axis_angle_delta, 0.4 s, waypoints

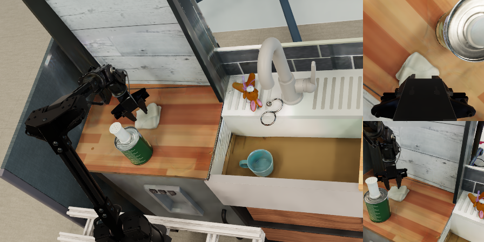R 310 144 45, -2 -1 -100, -77 64 1, 25. Camera -145 -514 875, 41 49 -77, 32 -87 -38

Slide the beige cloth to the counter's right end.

position: 0.9 -0.3 -3.1; rotation: 0.75 -0.48 -0.46 1.2; gripper: 2.4
